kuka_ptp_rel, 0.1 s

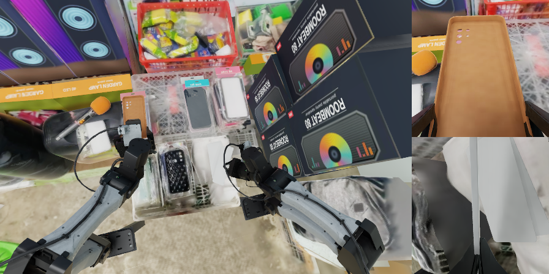R joints 28 50 15 -21 -11 57, 175 -177 37, 39 43 -81, -31 -77 -56, 2. L joints -40 85 40 8 -30 -20, 352 126 124, 85 -6 -53, -8 -100 -2, 77. Camera 97 23 879, 24 -17 -96, -23 -97 11

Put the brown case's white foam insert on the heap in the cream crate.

R: GRIP(0.0)
L: PTP_REL {A1 -0.08, A2 0.05, A3 -0.14, A4 0.05, A5 -0.06, A6 -0.05}
L: GRIP(66.3)
